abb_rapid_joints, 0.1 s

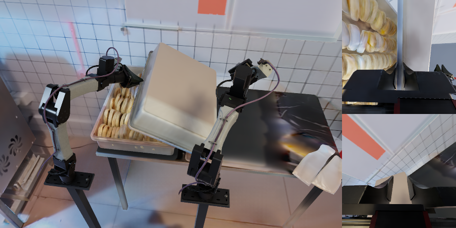R joints -20 62 70 -5 -3 40, 362 -408 425, 96 -29 5, -19 -75 -64, 43. L joints -18 101 78 0 25 -60, 456 60 233, 67 -65 -36, 1 -47 88, 14. Camera -557 -222 1081, 69 8 -72, 13 -99 1
T_ROB_R: MoveAbsJ [-20.1,61.7,69.6,-4.9,-3.3,39.9], vmax, fine, tool0;
T_ROB_R: g_MoveTo 42.8;
T_ROB_L: MoveAbsJ [-17.7,101.1,78.2,-0.2,24.6,-60.4], vmax, fine, tool0;
T_ROB_L: g_MoveTo 14.1;

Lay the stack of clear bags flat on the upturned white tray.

T_ROB_R: MoveAbsJ [-26.6,63.8,66.2,0.1,-6.5,45.8], vmax, fine, tool0;
T_ROB_R: g_MoveTo 43.1;
T_ROB_L: MoveAbsJ [-14.5,97.0,73.5,5.4,24.1,-61.5], vmax, fine, tool0;
T_ROB_L: g_MoveTo 0.0;
